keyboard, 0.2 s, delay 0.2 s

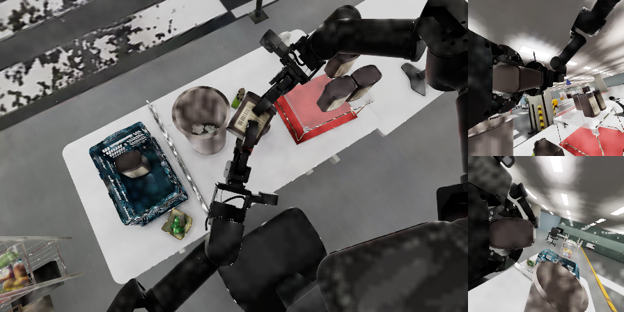R 47 609 309, -68 10 -73, -18 93 31, 65. L 40 615 284, 26 -25 93, -18 94 30, 65. Camera 956, 0 95 30, 100 0 0

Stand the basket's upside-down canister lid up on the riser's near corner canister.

R> f1 x15 L> z32
